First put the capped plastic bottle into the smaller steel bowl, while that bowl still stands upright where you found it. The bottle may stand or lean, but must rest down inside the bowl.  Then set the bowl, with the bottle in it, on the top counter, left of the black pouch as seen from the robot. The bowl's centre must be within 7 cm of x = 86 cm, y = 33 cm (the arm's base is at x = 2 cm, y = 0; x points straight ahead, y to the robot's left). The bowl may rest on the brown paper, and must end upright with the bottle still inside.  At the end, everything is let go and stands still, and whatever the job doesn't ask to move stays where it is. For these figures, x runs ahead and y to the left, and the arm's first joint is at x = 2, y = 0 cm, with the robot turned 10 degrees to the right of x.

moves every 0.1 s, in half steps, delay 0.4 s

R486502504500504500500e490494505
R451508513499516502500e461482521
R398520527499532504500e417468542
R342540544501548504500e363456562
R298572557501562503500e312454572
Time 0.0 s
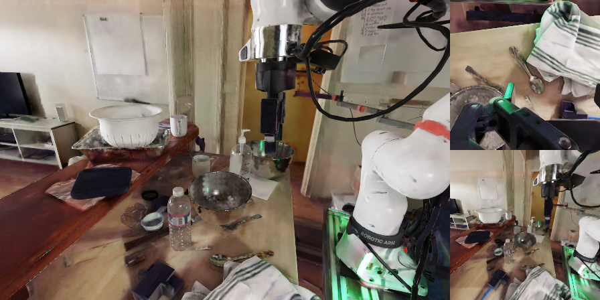C523 R528546353510599494465498406088e640480359

R270606563504572499500e272466570
R327590546503554497500e315480548
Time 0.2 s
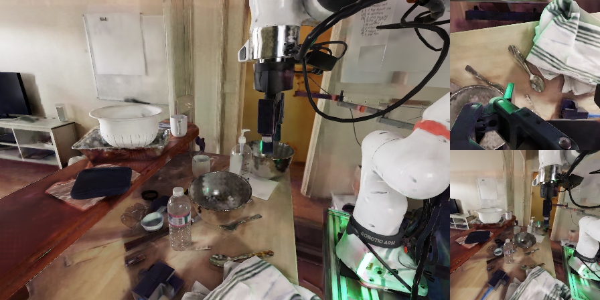C523 R525546353508599494462497408088e638479360

R331608545508554496500e312498532
R339610546513554500500e325514518
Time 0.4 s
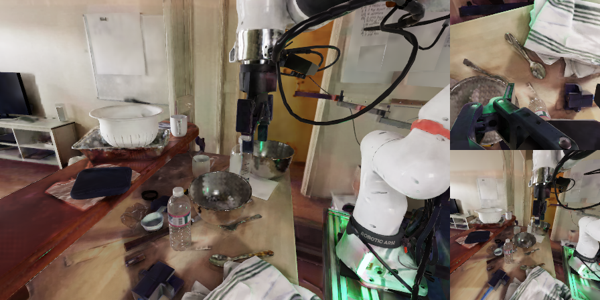C523 R515548357504600493451496413088e631477364

R350604545516552503500e343522511
R385586535512540502500e374524505
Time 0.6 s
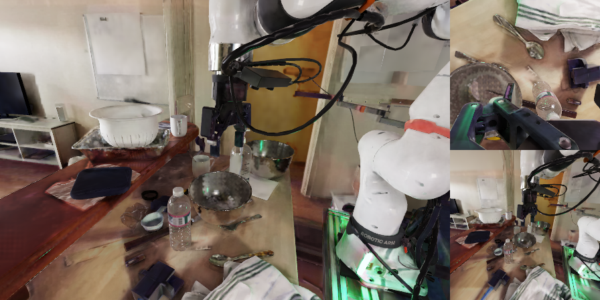C523 R497558363502600493434496425088e615474369

R427552522508524501500e419518503
R458520511504512499500
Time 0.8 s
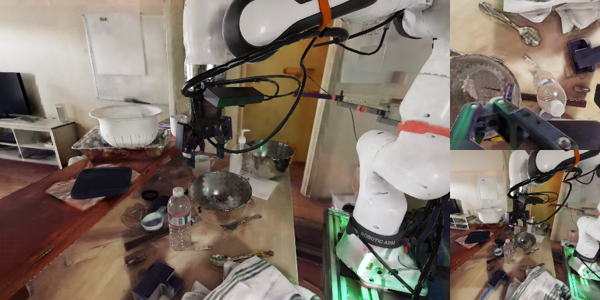C523 R486566366502600495425498434088e602474371

R479496506504506501500
R491488503503504503500
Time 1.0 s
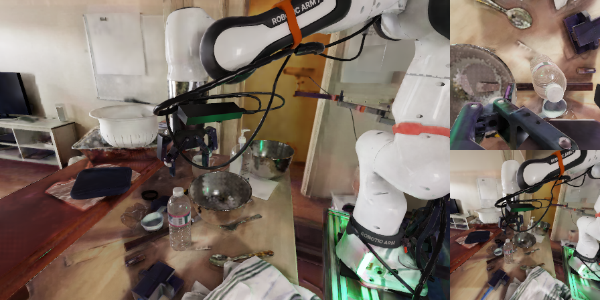C523 R477574369501600498418499443088e593475372

R497490503
R501494504
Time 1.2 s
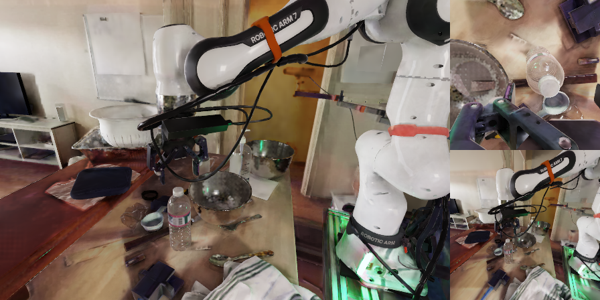C523 R473578370501600499416501446088e587476372

R501496504
R503496503
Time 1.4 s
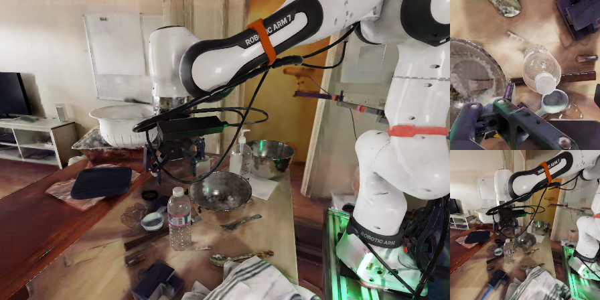C523 R472578370501600499416500446088e586476372

R504498501
hold
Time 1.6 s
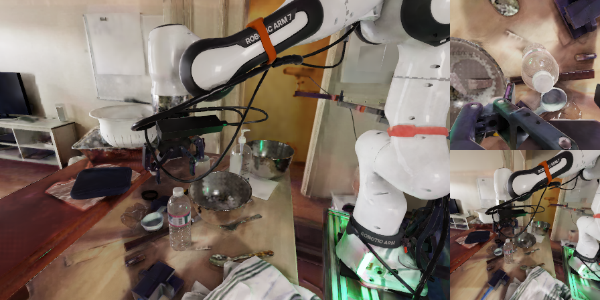C523 R471577370500600500415500447088e586476372

hold
hold
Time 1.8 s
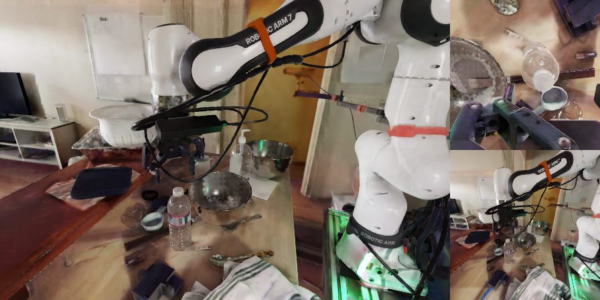C523 R471577370500600500415500447088e586476372

hold
R504502501
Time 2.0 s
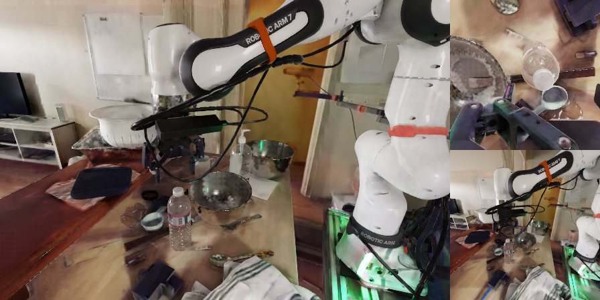C523 R471577371500600500415500447088e586476372

R504502501
R504502501
R506530508
R506560515
R503570518
R497586514
R493596508
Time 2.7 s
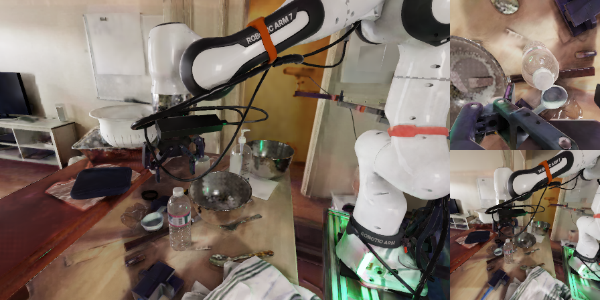C523 R471577371500600500415500447088e587476372

R488600504
R489588503
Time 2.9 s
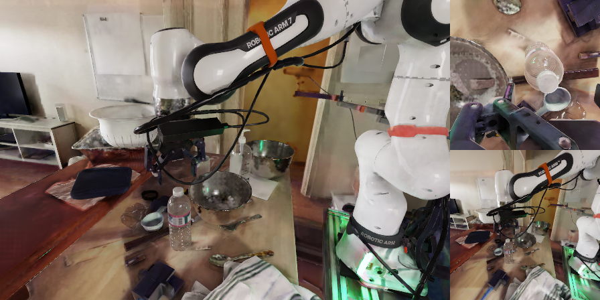C523 R472580371501600501415501448088e586476372

R486572504
R486544504500498500460
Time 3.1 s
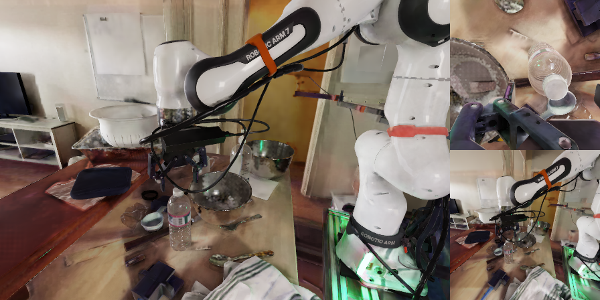C523 R473585372501600501414501448088e585477372

R486524504499498502460
R486510504499498502460
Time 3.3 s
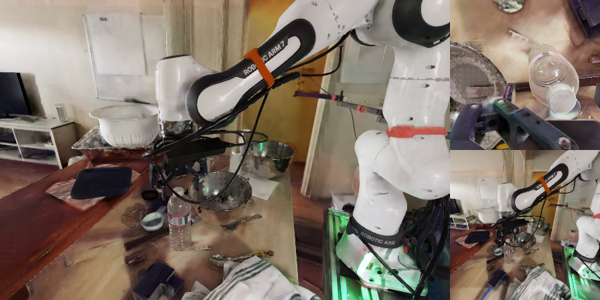C523 R474594372501600501415501448088e582478372

R486506504499498502460
R486506504499498502460
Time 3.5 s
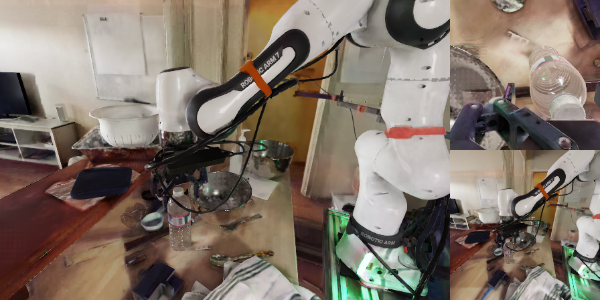C523 R474598372501600501415501448086e580479372

R488506504499498502460
R488506504499498502460
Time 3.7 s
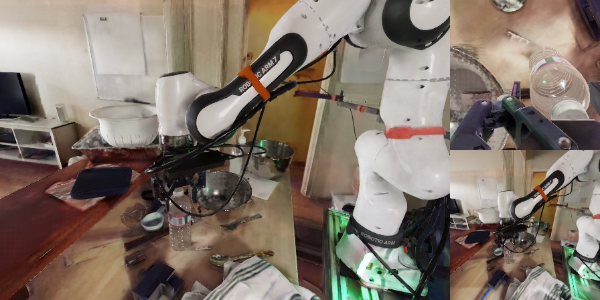C523 R474599372501600501415501448072e580479372

R488506504499498502460
R491506503
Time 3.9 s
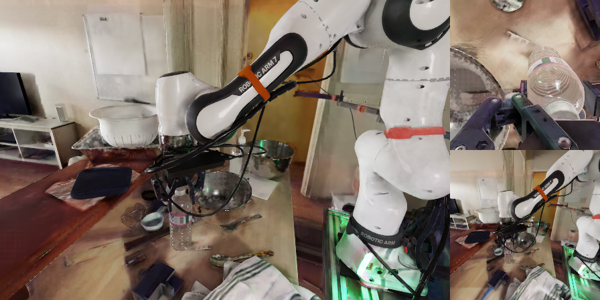C523 R473599372501600501415501448062e580479372

R493506502
R494506500
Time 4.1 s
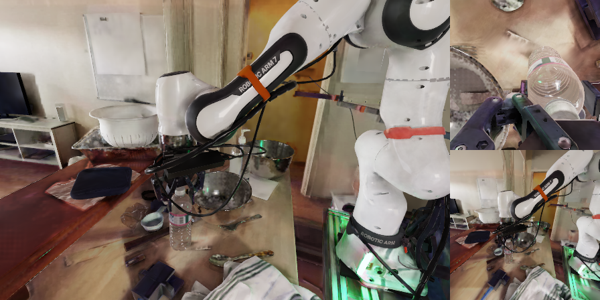C523 R473599372501600501415501448062e580479372

R494506498
R497474497
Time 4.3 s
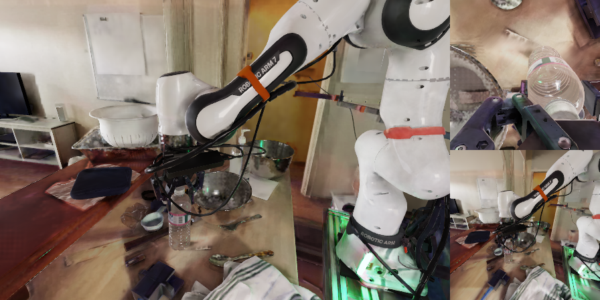C523 R473599373500600501415500448062e579479373

R499440497501500498490
R501394496503500499490
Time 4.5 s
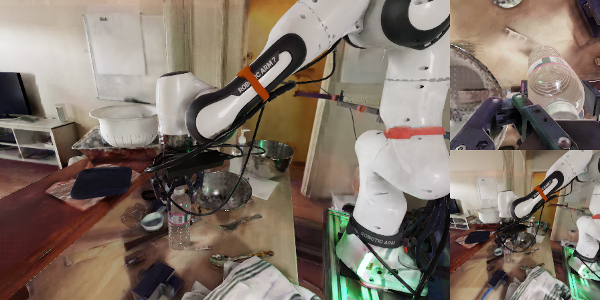C523 R472599373500600501415500447062e579479373

R508354496
R520326503505500497490
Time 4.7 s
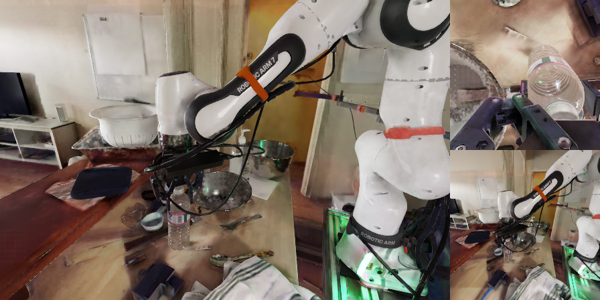C523 R472599373500600501415500447062e579479373

R529358501
R538358506505502497490
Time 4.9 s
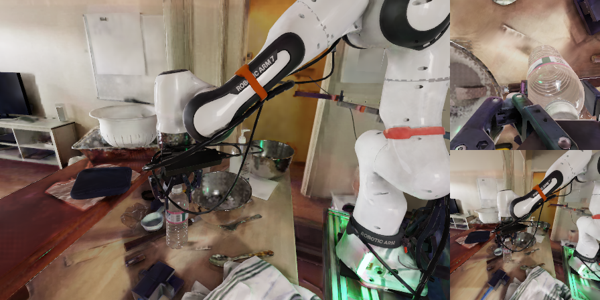C523 R470596373499600501415500447062e579479373

R562374529506502496490
R580376552506502496490
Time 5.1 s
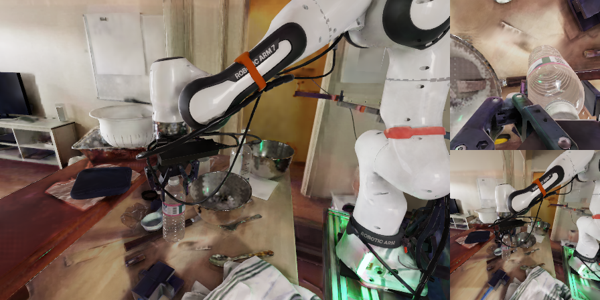C523 R469589373499600501415500447062e581478373

R593402569506502496490
R601428576505502497490
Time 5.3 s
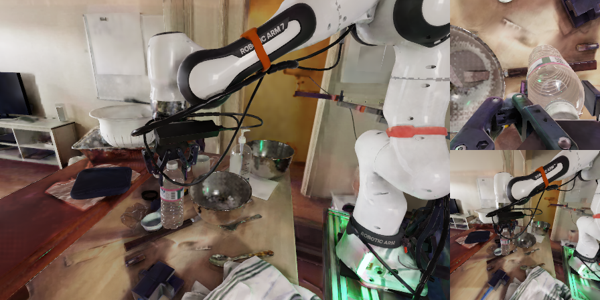C523 R468578374498600502415499447062e585477373

R606454573
R591476549
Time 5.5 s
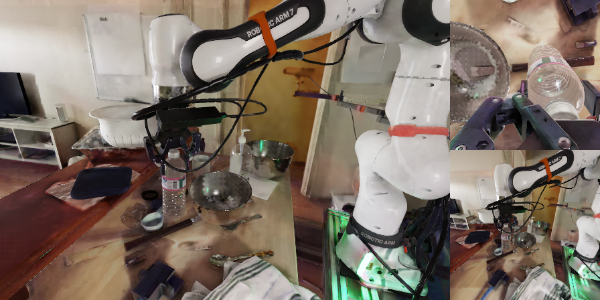C523 R470571376498600503415500447062e589476373

R594490546
R596498549503500497490
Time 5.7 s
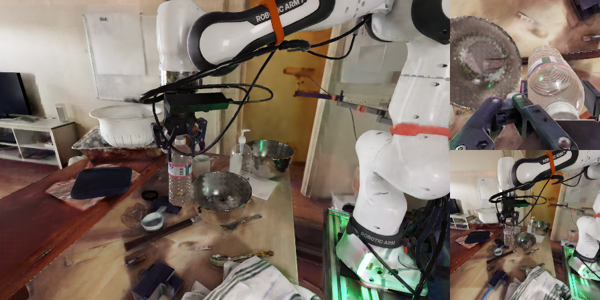C523 R475562383498600505415501447062e595474373

R601504557
R585500543
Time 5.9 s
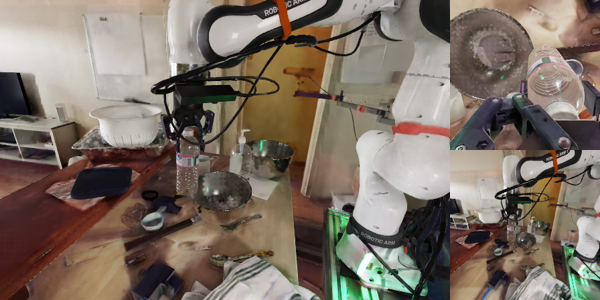C523 R480561389498600506415501448062e599474374

R577516536
R566530530501500503490
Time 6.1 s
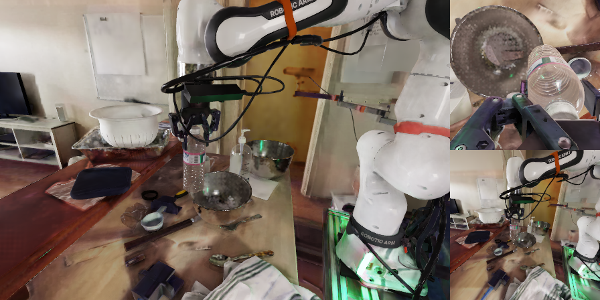C523 R483561391499600506415502448062e601474374

R563542527
R557542525
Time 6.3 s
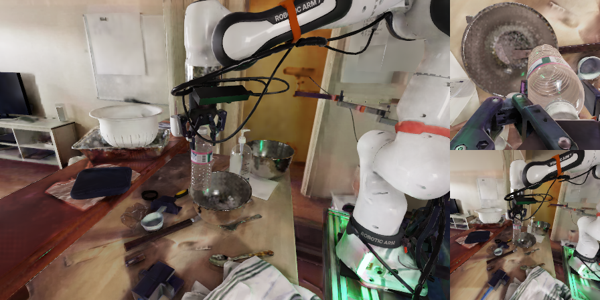C523 R489563397501600507415504448062e605473374

R547524516
R538518506503500503490
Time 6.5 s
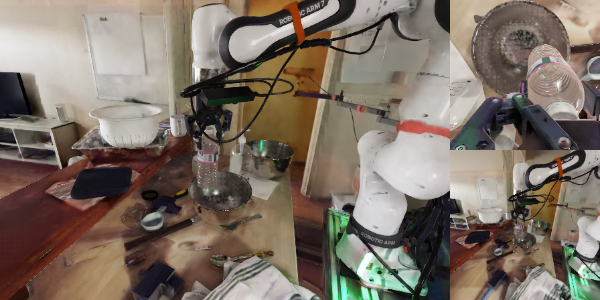C523 R492565400501600508415504448062e607473374

R530514499
R527514496
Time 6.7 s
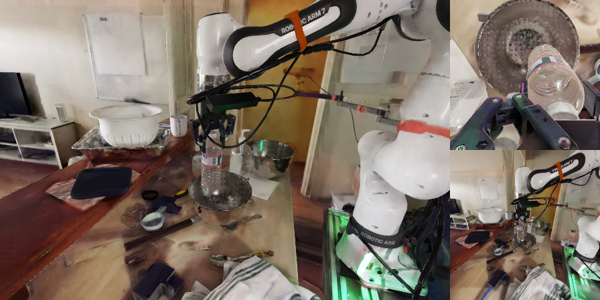C523 R494568402501600508415505448062e608473375

R527512496
R524510497
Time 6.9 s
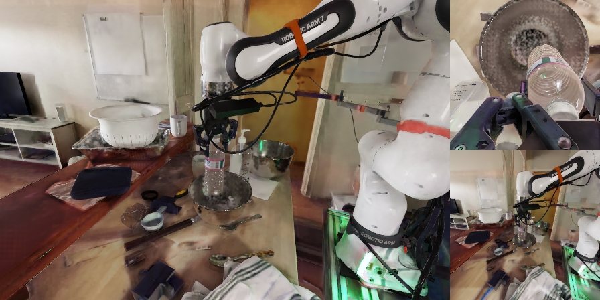C523 R496572403501600508415505448062e609473375

R523508499
R522508499
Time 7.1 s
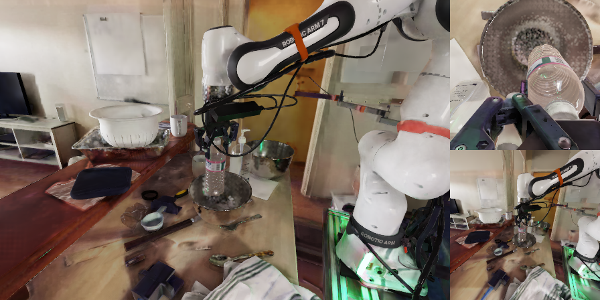C523 R496574404501600509415506447062e609473375

R521508501
R519506500
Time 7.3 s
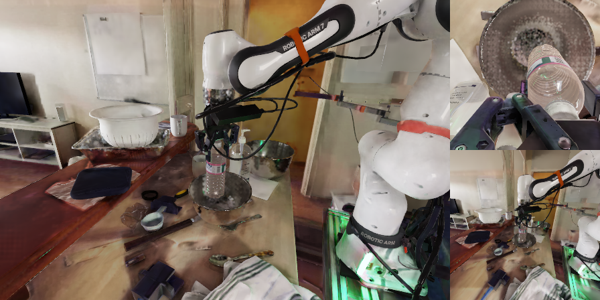C523 R497576404501600509415505447062e609473375

R519500500
R517496499
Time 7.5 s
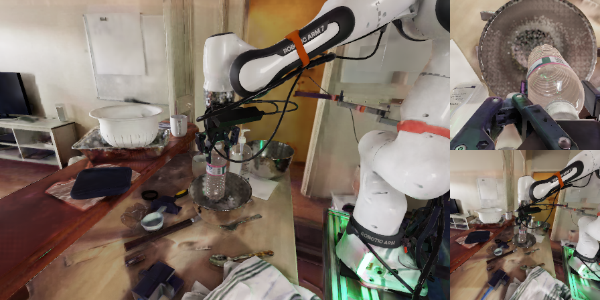C523 R497577404501600509415505447062e609473375

R517494499
R515492501
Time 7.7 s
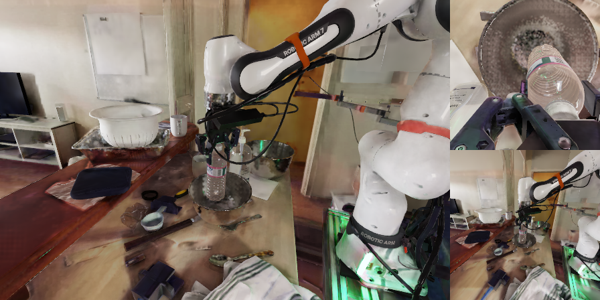C523 R498578404500600509415505447062e609473375

R515492501
R515492499
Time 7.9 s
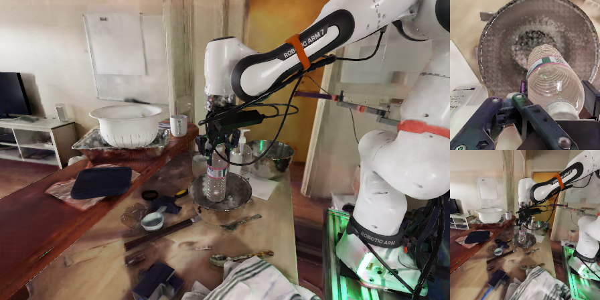C523 R498579404500600509415505447062e609473375

R514490496
R510492495
R506494494
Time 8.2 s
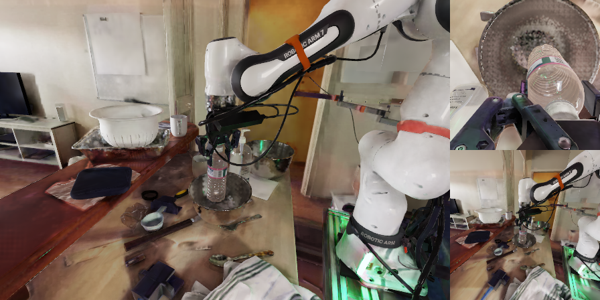C523 R498579404501600509415505447062e609473375

R504498495
hold
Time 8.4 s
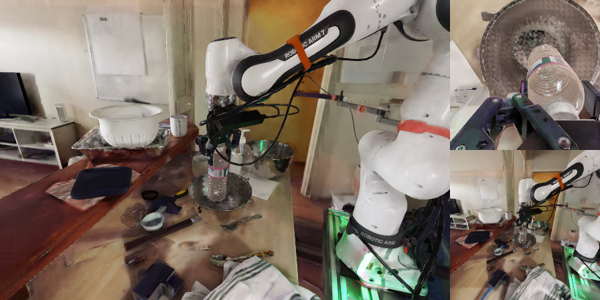C523 R499579404500600509415505447062e610473375

hold
R496502501
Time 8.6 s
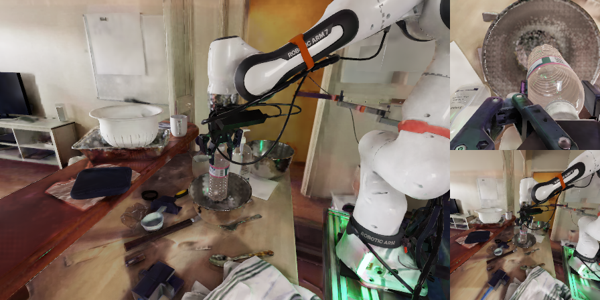C523 R500578404500600509415505448062e611473375

R495502503
R495500503
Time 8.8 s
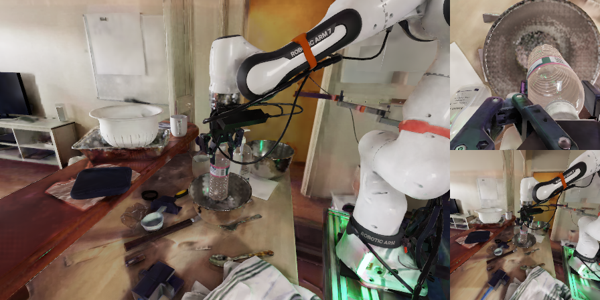C523 R500578404499600509415504448062e612473374

R495500503
R496500501
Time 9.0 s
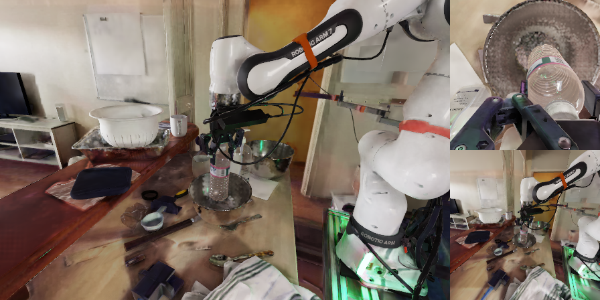C523 R500578403499600509415504448062e612473374

R496500501
R496500501
R494530504
R493560508
R496562507
R499580508
R501588509
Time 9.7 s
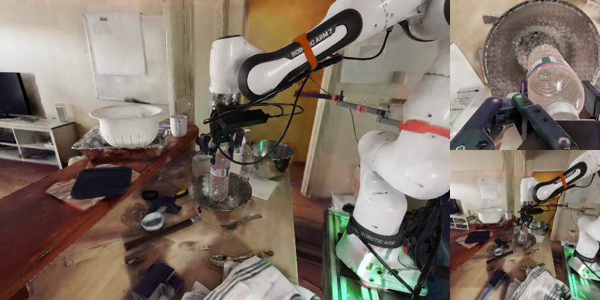C523 R500578403499600509415504448062e612473375

R501574509
R504560508
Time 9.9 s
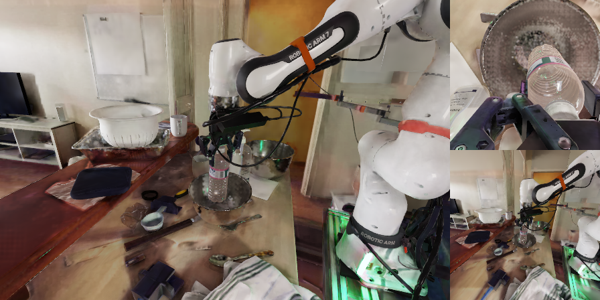C523 R499581404499600509415504448062e610473375

R504542506
R504524506
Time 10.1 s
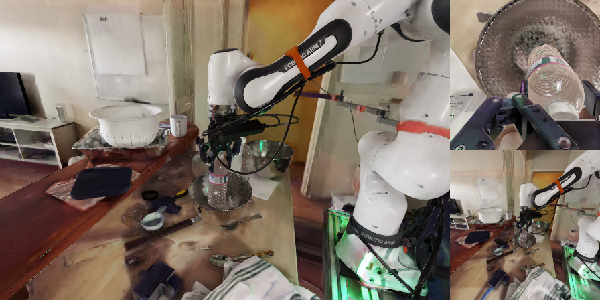C523 R499587404499600509415504448062e607473375

R505512504
R505504504
